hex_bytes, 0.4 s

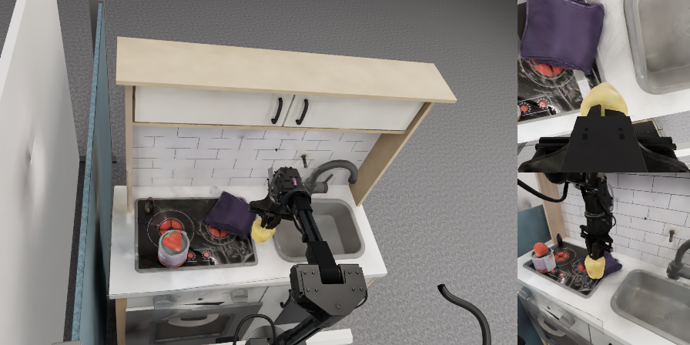R 195 767 503, -3 100 -1, 100 2 -6, 4. Camera 948, 17 76 63, 97 -22 0

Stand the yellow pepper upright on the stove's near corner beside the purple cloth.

6EF6668B07FC7F47F1FFF
